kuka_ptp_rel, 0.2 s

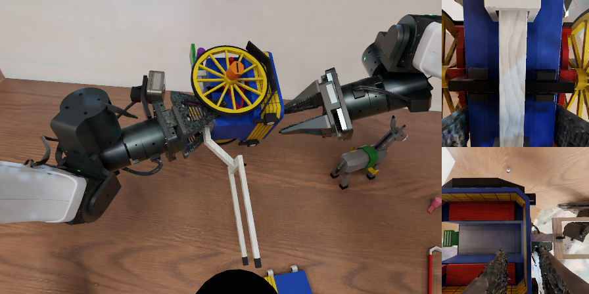R joints 3 109 97 -78 -66 57, 351 -81 260, -3 91 -42, -83 -26 -49, 26. L joints -14 85 31 60 44 -68, 340 40 262, 51 -86 6, -41 -18 90, 64. Camera -25 2 567, 70 4 -71, 9 -100 3

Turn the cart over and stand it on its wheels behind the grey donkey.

R: PTP_REL {A1 0.06, A2 0.05, A3 0.22, A4 0.10, A5 0.06, A6 -0.18}
R: GRIP(26.0)
L: PTP_REL {A1 0.07, A2 0.21, A3 0.04, A4 0.02, A5 0.33, A6 -0.16}
L: GRIP(45.8)
